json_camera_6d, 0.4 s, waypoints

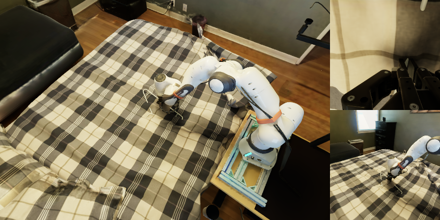R -20 -68 1406, 3 40 92, -49 80 -34, 11. Camera 1203, 0 -51 -86
{"arm": {"position": [-0.020, -0.068, 1.406], "rotation": [0.871, 0.439, -0.220, -0.490, 0.804, -0.338], "gripper": 0.011}}

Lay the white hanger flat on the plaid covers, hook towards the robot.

{"arm": {"position": [-0.017, -0.057, 1.402], "rotation": [0.936, 0.303, -0.180, -0.349, 0.865, -0.360], "gripper": 0.011}}
